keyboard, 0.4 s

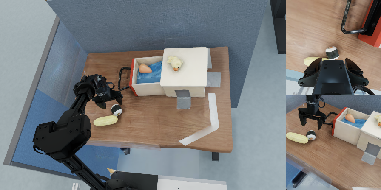R -286 693 338, -2 100 -1, 99 2 16, 55. Camera 767, -22 87 45, 97 24 0

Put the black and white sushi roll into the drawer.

> d2 f1 w2 e1
